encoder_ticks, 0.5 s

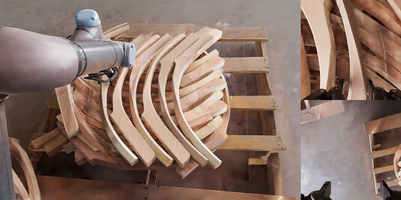R joints 45 -127 110 -94 -71 -42, 372 -362 642, 47 0 -88, -2 100 -2, 87. L joints 98 -57 98 -130 -90 -8, 600 529 224, 0 0 -100, -30 96 0, 44. Camera 6 13 1077, 53 28 -80, 39 -92 -7
2565,607,3300,981,1239,1570,87,3165,1400,3160,571,1027,1956,44

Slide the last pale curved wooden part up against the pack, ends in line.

2565,607,3300,981,1239,1570,87,3164,1372,3151,602,1027,1955,52
